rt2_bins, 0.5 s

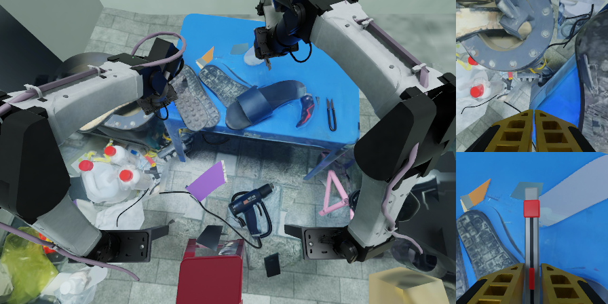R 513 -109 135, 46 18 -87, 26 -96 -7, 14. L 413 210 41, 33 30 -89, 53 -84 -9, 0. Camera 85 -1 609, 28 -1 -96, -1 -100 1

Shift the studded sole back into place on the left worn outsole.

0 128 128 128 128 128 128 255 112 90 139 140 109 119 13
